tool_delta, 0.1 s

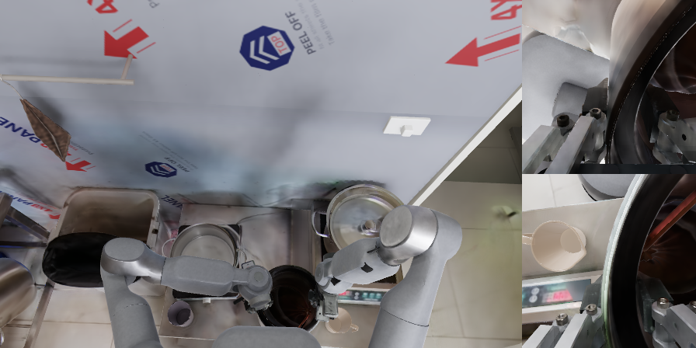R 210 1265 199, 0 99 -11, -100 0 7, 23. L 8 1265 185, 4 100 -8, 95 -1 33, 24. Camera 1550, 1 87 50, 100 -1 0

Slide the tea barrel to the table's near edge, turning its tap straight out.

R495501499500500494477 L492499501499498495476
